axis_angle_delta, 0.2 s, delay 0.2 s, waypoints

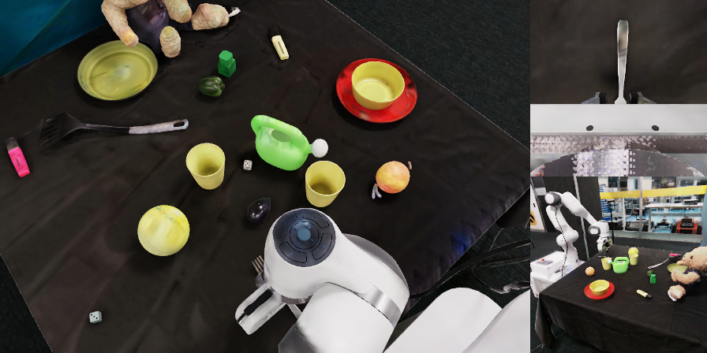R 321 118 67, -1 -1 -100, 0 100 -1, 31. Camera 244 245 761, 35 -30 -89, -64 -77 1

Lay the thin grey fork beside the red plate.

position: 0.1 0.4 -2.1; rotation: -0.04 -0.57 -0.82 1.4; gripper: 3.2
